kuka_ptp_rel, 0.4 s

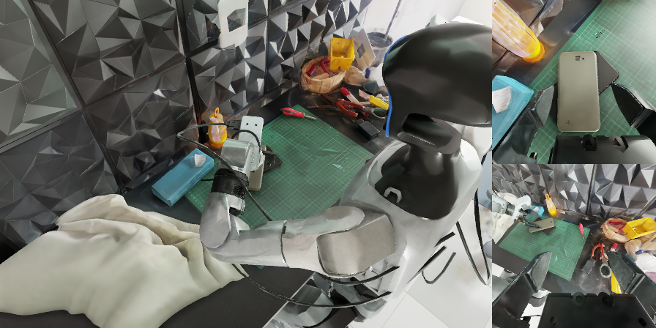R joints 38 -61 -97 -35 64 83 59, 160 -286 239, 75 31 -59, 36 -93 -4, 82. L joints -61 40 -44 -7 -71 68 10, 323 6 47, 39 -50 -78, -78 -62 0, 82. Camera -38 367 663, 45 -43 -78, -69 -73 0

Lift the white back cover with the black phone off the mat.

R: PTP_REL {A1 -2.93, A2 0.29, A3 8.17, A4 2.31, A5 -0.88, A6 -7.19, A7 1.46}
L: PTP_REL {A1 0.03, A2 -0.16, A3 0.11, A4 -0.08, A5 -0.21, A6 0.20, A7 0.58}
